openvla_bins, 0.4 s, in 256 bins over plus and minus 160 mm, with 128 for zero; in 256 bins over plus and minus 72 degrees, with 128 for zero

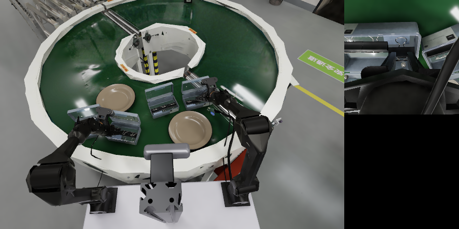R 202 -107 1030, -8 -14 99, -99 15 -6, 20. L -309 83 926, 11 15 98, -98 -18 13, 19. Camera 877, -2 -54 -84

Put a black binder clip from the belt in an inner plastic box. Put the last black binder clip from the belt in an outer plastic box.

128 130 130 128 128 128 0 128 132 134 128 128 128 0
